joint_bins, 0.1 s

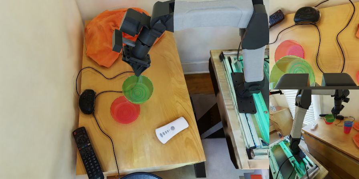R joints -6 120 108 -55 -19 -6, 462 1 122, 41 28 -87, 13 -96 -25, 1. Camera 456 365 694, 3 -46 -89, -100 -6 0

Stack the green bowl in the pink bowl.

133 139 145 120 128 128 0
